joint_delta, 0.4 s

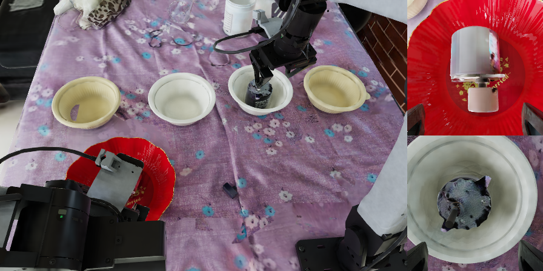R joints 14 106 88 -65 -1 -5, 365 -219 106, 12 4 -99, 32 -95 0, 76. L joints -90 76 44 -59 -41 -66, 107 118 87, 65 2 -76, -31 -90 -29, 81. Camera -82 -6 557, 55 -8 -83, -9 -100 4

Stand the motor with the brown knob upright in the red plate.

R507506519503499502499 L498497498506483496499
